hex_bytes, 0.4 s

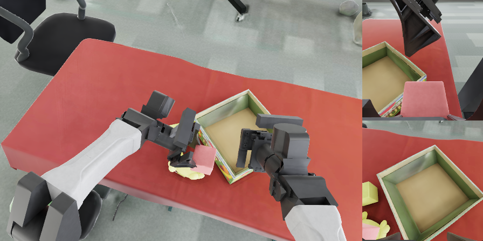R 201 599 242, -1 68 73, 100 6 -5, 74. L 48 633 249, 86 45 -23, -26 0 -97, 49. Camera 770, 0 86 51, 100 0 0

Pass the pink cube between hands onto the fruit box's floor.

83C6EF79AA578375350008028058038037F780BE73
